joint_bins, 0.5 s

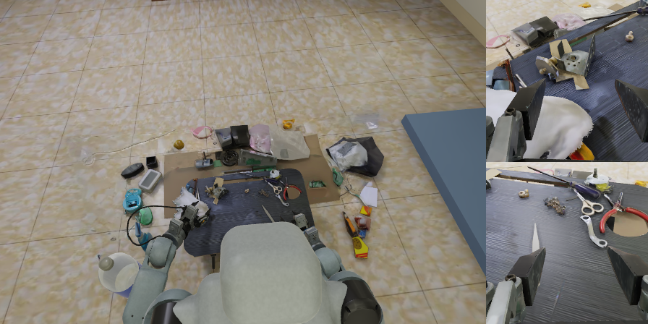R joints -97 65 26 131 18 -30 2, 400 -170 74, 84 24 -49, 28 -96 1, 59. L joints 84 -53 -33 -121 -21 30 19, 467 183 101, 77 -45 -46, -54 -84 -8, 63. Camera -86 37 1217, 56 -3 -83, -9 -100 -3

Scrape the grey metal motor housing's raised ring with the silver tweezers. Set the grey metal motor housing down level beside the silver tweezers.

147 111 112 130 144 95 136 88 74 163 164 157 117 137 164 101
